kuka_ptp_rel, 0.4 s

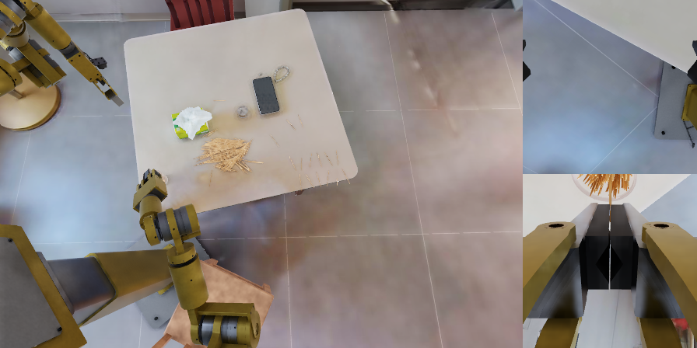R joints -49 100 48 -80 36 79 147, 287 182 97, 3 65 -76, -98 -11 -14, 0. L joints 34 50 -63 -114 -76 135 -70, 353 480 134, 1 -2 -100, 2 -100 2, 90. Camera 431 -220 952, 17 19 -97, 78 -63 1

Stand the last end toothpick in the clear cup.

R: PTP_REL {A1 -0.31, A2 -0.52, A3 0.15, A4 -0.12, A5 0.56, A6 -0.50, A7 -0.91}
R: GRIP(15.5)
